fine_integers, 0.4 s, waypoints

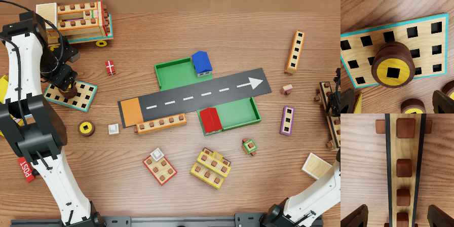R 323 -484 75, 0 1 -100, 5 -100 -1, 59. L 428 366 96, -2 0 -100, -50 -86 1, 75. Camera 31 40 899, 34 -1 -94, -2 -100 0
32271,-48393,7515,-31273,-714,70,5893,42841,36603,9634,30260,-8193,-324,7530

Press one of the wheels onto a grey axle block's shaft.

32246,-48764,5939,-31297,-703,68,5750,42846,36605,9637,30291,-8215,-148,7560
